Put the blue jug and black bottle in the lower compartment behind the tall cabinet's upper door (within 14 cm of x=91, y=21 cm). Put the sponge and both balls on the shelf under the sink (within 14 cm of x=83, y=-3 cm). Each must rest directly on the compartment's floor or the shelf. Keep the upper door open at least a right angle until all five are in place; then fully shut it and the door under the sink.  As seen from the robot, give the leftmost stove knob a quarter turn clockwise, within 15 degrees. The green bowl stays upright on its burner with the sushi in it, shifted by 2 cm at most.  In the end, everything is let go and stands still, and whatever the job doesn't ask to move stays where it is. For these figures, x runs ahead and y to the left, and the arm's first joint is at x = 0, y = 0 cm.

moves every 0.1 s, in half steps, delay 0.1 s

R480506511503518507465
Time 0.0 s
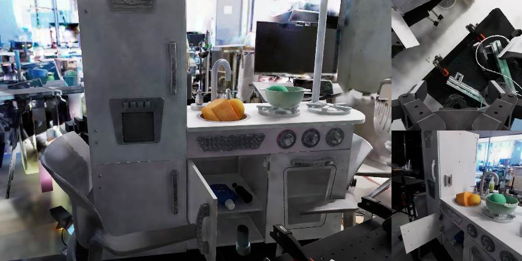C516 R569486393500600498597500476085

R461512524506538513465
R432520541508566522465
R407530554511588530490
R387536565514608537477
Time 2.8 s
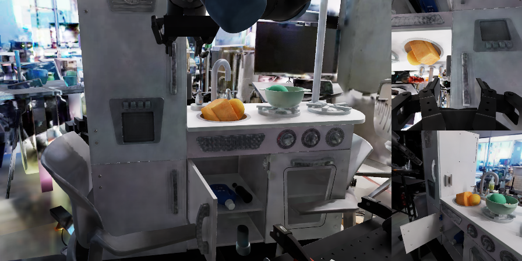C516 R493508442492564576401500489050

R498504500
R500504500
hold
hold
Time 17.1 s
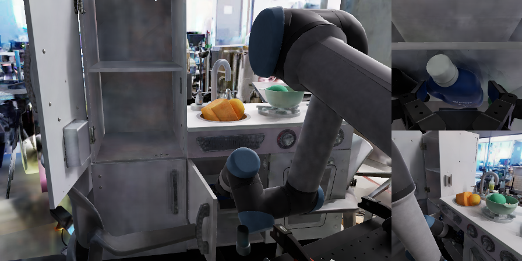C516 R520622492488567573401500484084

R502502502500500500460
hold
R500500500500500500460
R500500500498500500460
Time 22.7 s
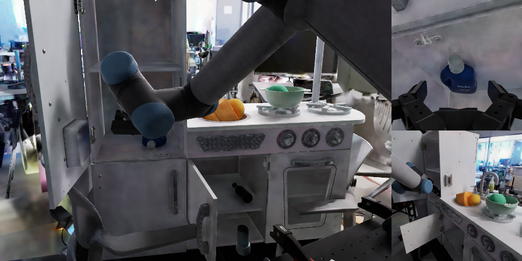C516 R467565478509569572401502510085

R595432318485468503490
R636466354489462504476
R669494384493458503491
R692518416498454502500
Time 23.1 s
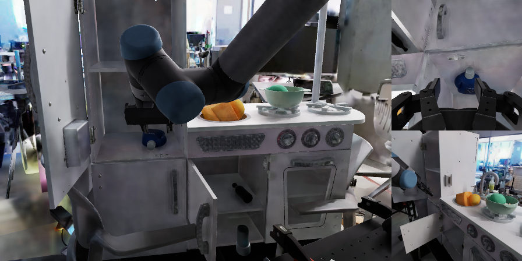C516 R478558457499574567400501497049

R704536437502454502500
R706556460502458500500
R705574478502462498500
R687604511501476494500
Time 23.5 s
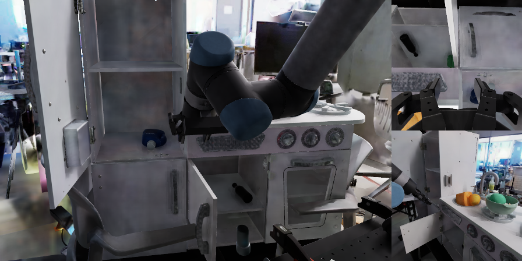C516 R501562449487575565402501479048

R670630540501488492500
R640654572502502488500
R616670592500512486500
R592664608503520482500
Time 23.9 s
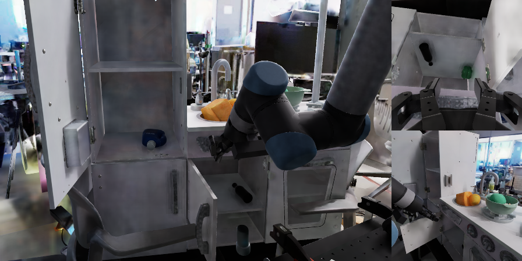C516 R522577453485575564404504473048

R576652619508524479500
R559628624513528474500
R545608626517530471500
R532580603517526475500
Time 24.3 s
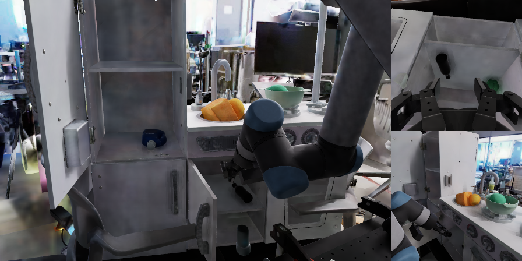C516 R532596467497574567402513482048

R522558581516520480500
R513536551510514488500
R507520530507508493500
R501510514505504497500
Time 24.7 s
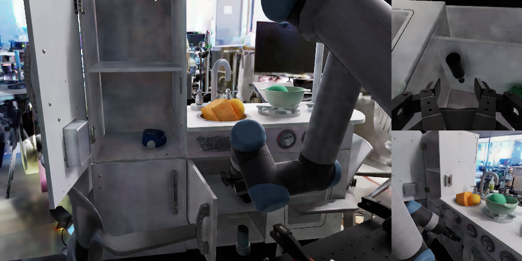C516 R535604478510570571403522492048

R501504506
hold
hold
hold
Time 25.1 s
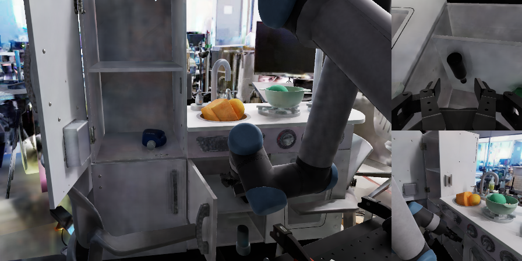C516 R536605479512569572403523494048

hold
hold
R505532527502498498500
R511564555507498497500
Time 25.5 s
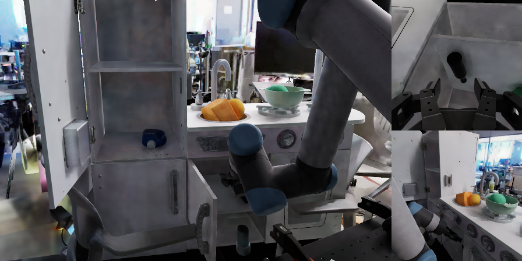C516 R535605480512568572403523494048

R514574570505498497500
R515574576
R512560567
R510546559498500500500
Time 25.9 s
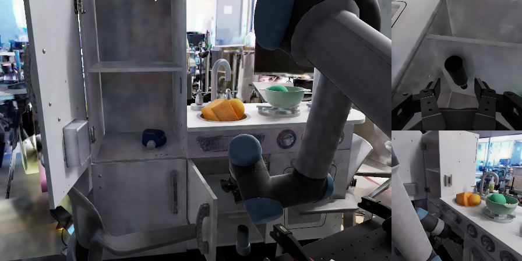C516 R537612487512567574403525493048

R506538548494502501500
R505534541491502503500
R502528533493502503491
R503524527496500501491
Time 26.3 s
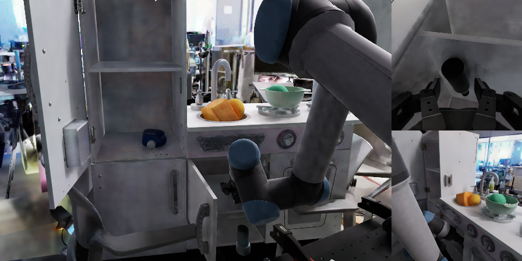C516 R537617493512568573403524493048

R503518519498500502491
R502512511
R503508507498500500460
R503506505498500500460
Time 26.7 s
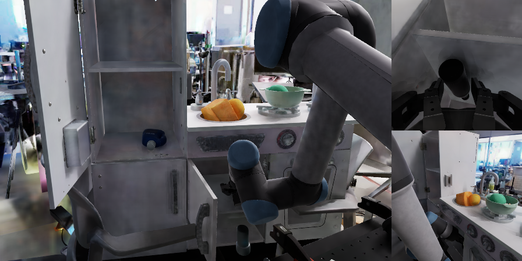C516 R537619495512568572403524493039

R504504503498500500460
R504504503498500500460
R502502500498500500470
R502502500500500500469
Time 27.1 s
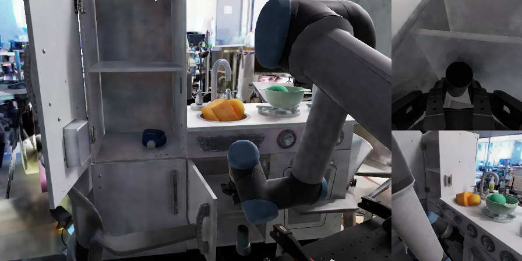C516 R537620496512569572403524493030

R500502498500500500469
hold
R490480464502496500490
R482460430502492500490
R468442395493486507490
R458428373483480513490
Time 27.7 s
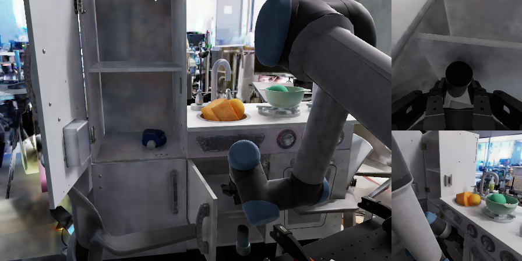C516 R537619492511569572403524492030

R452414357476476520490
R450406347469476523490
R453398341471474525490
R457394340473474528490
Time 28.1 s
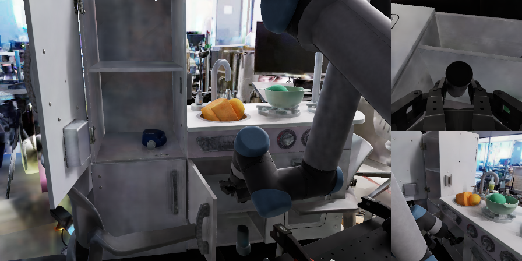C516 R532610476500575566403516482030

R457380344477474524490
R454368350484474523490
R447346365491476519490
R438328379497478516490
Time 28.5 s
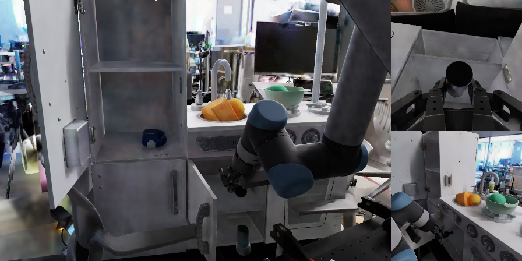C516 R527597458485581557405504470030

R416314400504480511490
R399308417509482508490
R359330446511484506490
R325356469511484504490
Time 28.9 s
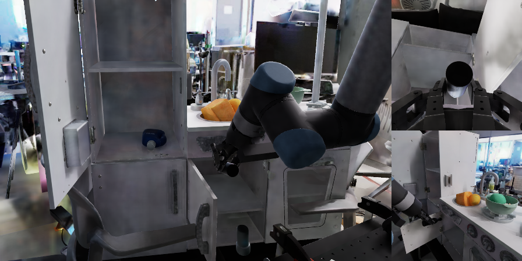C516 R517576446476580555408499462030

R299398501511488504490
R282434524510490502490
R280462548510492502490
R285484565508496501490
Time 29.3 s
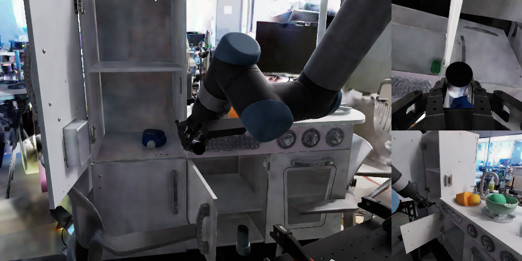C516 R495563445472578557410499457030

R299498588508498501490
R315506605506500501490
R337514625
R357522641
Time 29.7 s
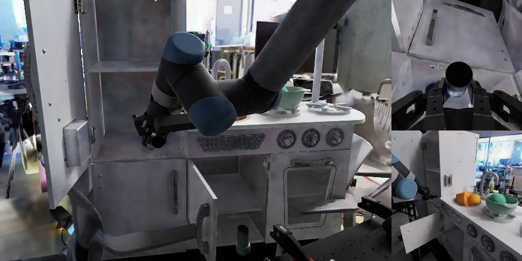C516 R471562455471576559410500456030

R372526650
R379528653502502502490
R401540631
R424554608
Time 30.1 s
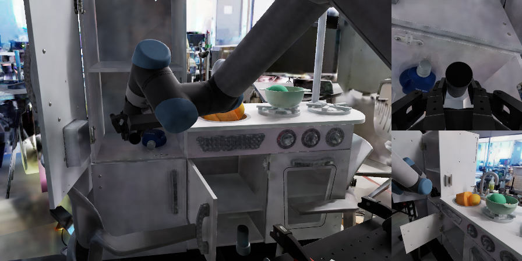C516 R454566472471575559410500456030

R450556576
R468554551
R482538531
R491524517
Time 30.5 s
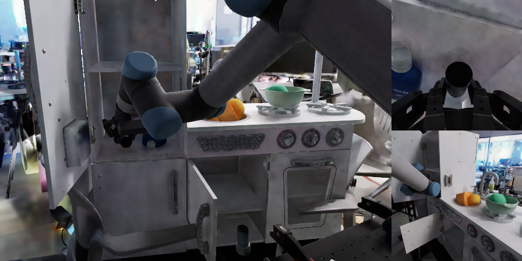C516 R447572483471575559410500456030

R496512509502500500517
R497504506502500500517
R500504502500500500517
R500504500500500500517
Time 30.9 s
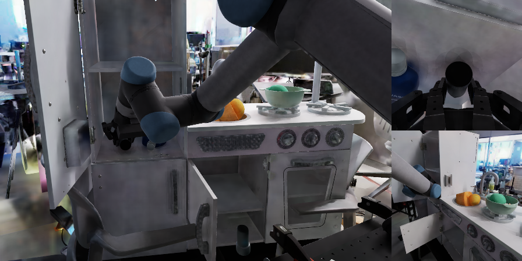C516 R446574485471575560410500456031

R500504500500500500515
hold
hold
hold
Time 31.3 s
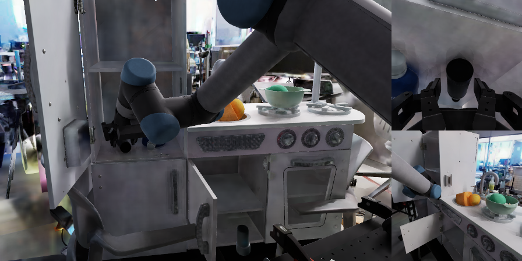C516 R446575485471575560410500456047

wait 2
R515464472
R530432444504500501500
R564404406504506501500
R592386372502512500500
